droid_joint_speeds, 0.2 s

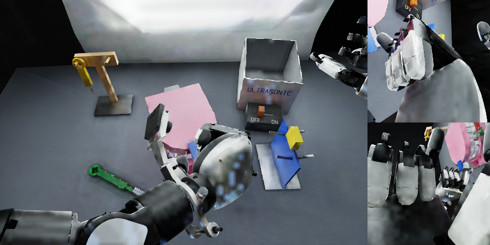R joints -50 -33 50 -28 58 -94, 450 -197 235, 50 27 -82, -25 -87 -43, 53, tips 38 111 71, 39 34 79, 25 72 4, 39 72 -9, 54 69 -26. L joints 38 -69 37 126 31 9, 382 30 103, 33 10 -94, 30 -95 0, 43, tips 29 -103 71, 31 -37 72, 17 -69 6, 32 -69 -7, 46 -70 -20. Camera 180 42 485, 59 3 -81, -1 -100 -5

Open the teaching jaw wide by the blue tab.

[0.00, 0.00, 0.00, 0.00, 0.00, 0.00, 0.41, 0.000, 0.000, 0.000, 0.000, 0.000, 0.000, 0.000, 0.000, 0.000, 0.000, 0.000, 0.000, 0.000, 0.000, 0.000, 0.06, -0.05, 0.04, 0.06, 0.06, -0.01, 1.00, 0.008, 0.044, -0.010, 0.000, -0.038, -0.014, 0.000, 0.000, 0.000, 0.000, 0.000, 0.000, 0.000, 0.000, 0.000]
